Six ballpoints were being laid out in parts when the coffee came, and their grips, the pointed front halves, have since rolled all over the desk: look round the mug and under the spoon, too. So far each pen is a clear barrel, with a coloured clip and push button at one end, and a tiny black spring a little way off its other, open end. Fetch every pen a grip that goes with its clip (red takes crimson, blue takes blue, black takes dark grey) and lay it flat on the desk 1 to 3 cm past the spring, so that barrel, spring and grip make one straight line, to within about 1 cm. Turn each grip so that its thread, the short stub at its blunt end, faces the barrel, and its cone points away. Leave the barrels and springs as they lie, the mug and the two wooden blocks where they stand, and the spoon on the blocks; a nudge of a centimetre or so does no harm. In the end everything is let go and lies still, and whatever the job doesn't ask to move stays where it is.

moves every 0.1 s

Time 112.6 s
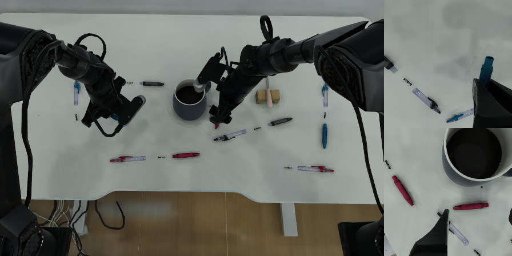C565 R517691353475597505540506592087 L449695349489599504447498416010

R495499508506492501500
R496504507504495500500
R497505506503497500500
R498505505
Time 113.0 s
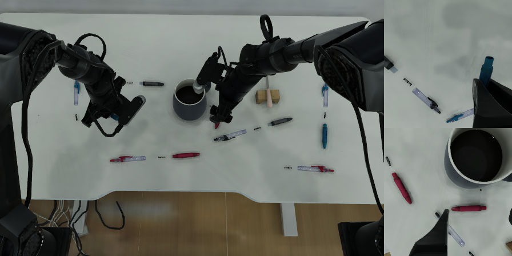C565 R516691353475597506535504594087 L449695349489599504447498416010

R498505505
R499505504
R498504504
R498504504
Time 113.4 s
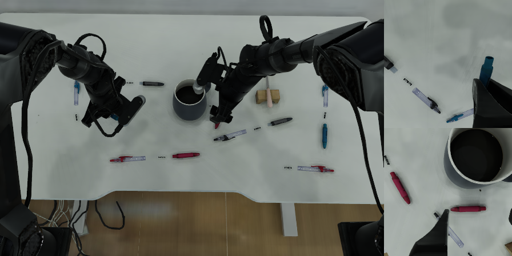C565 R516691354475597506534503594087 L449695349489599504447498416010

R499503503
R499502502
hold
hold
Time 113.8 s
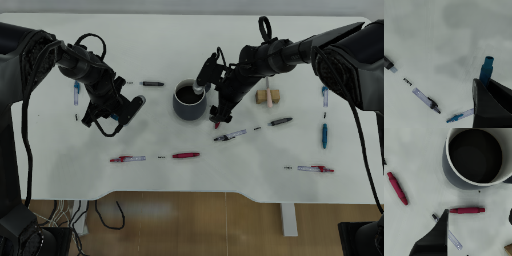C565 R516692355475597507534502594087 L449695349489599504446498416010

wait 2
R500515498
R501529496
R501534495500499499500
R502531494
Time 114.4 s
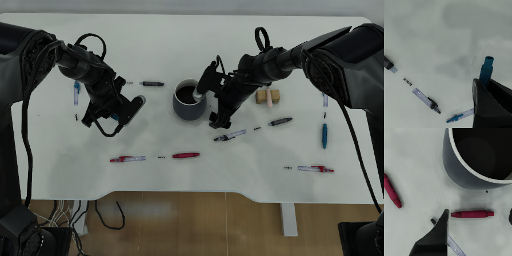C565 R516700353475597507534502594087 L449695349489599504446498416010

R501522495
R501516497
R501510498
R501507498
